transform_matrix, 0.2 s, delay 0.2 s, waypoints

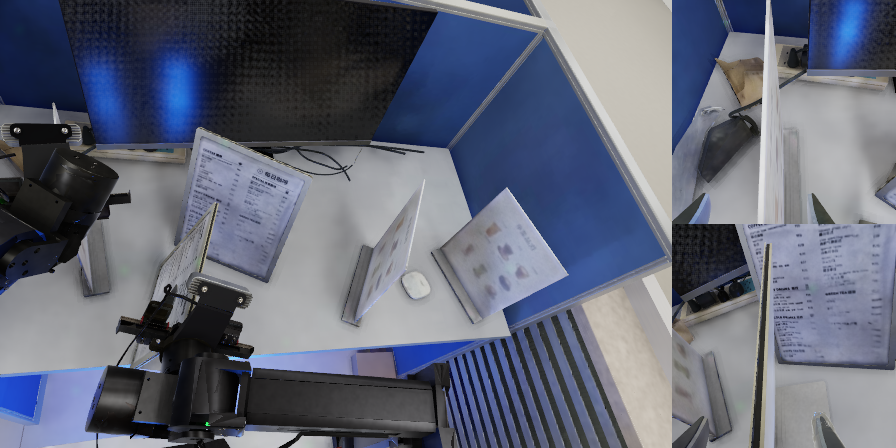R 220 -14 283, 89 -6 -44, -21 -93 -29, 51. L 379 163 316, 76 19 -62, 19 -98 -7, 47. Camera 10 -7 878, 46 -33 -82, -15 -94 30
right matrix: 0.395 -0.210 0.895 0.220 -0.355 -0.933 -0.062 -0.014 0.847 -0.294 -0.442 0.283; gripper: 0.051
left matrix: 0.622 0.186 0.761 0.379 0.059 -0.980 0.191 0.163 0.781 -0.074 -0.620 0.316; gripper: 0.047

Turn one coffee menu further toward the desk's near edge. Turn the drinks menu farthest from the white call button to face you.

right matrix: 0.407 -0.210 0.889 0.222 -0.362 -0.931 -0.054 -0.010 0.839 -0.300 -0.455 0.272; gripper: 0.000
left matrix: 0.615 0.189 0.766 0.380 0.062 -0.980 0.191 0.163 0.786 -0.070 -0.614 0.279; gripper: 0.003
